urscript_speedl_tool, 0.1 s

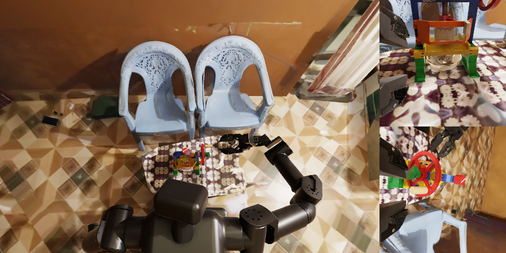R 172 1109 403, -87 48 7, -2 -18 98, 40. L -125 1310 243, 20 52 83, -6 85 -52, 50. Camera 1405, -1 90 43, 100 1 0

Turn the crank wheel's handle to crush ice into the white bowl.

speedl(in_tool([0.005, -0.005, -0.025, 0.00, 0.00, 0.00]), a=5) # right
rq_move(130) # right
speedl(in_tool([0.000, 0.000, 0.000, 0.00, 0.00, 0.00]), a=5) # left
rq_move(100) # left
